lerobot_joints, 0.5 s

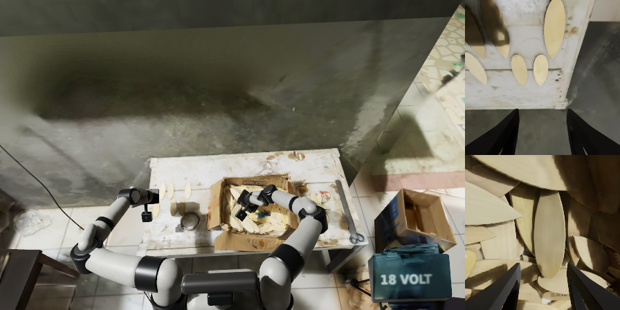R joints -64 34 -90 -73 -22 -22 -25, 450 -84 52, 13 40 -90, 51 75 41, 43. L joints -61 67 -71 -91 -81 -35 -18, 474 338 149, 44 1 -90, -1 100 0, 44. Camera -128 -41 1332, 57 -1 -82, -4 -100 -2
{"right_j1.pos": -63.7, "right_j2.pos": 34.1, "right_j3.pos": -89.7, "right_j4.pos": -73.1, "right_j5.pos": -22.0, "right_j6.pos": -21.6, "right_j7.pos": -25.4, "right_grip.pos": 47, "left_j1.pos": -61.1, "left_j2.pos": 66.7, "left_j3.pos": -70.7, "left_j4.pos": -90.9, "left_j5.pos": -81.2, "left_j6.pos": -35.4, "left_j7.pos": -17.6, "left_grip.pos": 48}

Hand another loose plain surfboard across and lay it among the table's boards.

{"right_j1.pos": -62.1, "right_j2.pos": 32.8, "right_j3.pos": -89.1, "right_j4.pos": -71.8, "right_j5.pos": -22.7, "right_j6.pos": -21.2, "right_j7.pos": -24.3, "right_grip.pos": 48, "left_j1.pos": -61.1, "left_j2.pos": 66.7, "left_j3.pos": -70.7, "left_j4.pos": -90.9, "left_j5.pos": -81.2, "left_j6.pos": -35.4, "left_j7.pos": -17.6, "left_grip.pos": 48}
